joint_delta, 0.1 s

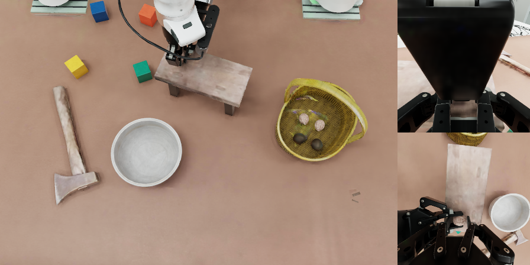R joints 36 19 18 -104 -7 122 -19, 381 -23 222, 0 0 -100, 97 -25 0, 49. L joints -52 21 -19 -126 113 117 -145, 380 -25 208, 93 -24 -29, -25 -97 0, 32. Camera 873 49 1033, -31 -2 -95, -3 100 -1

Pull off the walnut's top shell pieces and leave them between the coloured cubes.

R500494500496500499501499 L502499500497501508498468
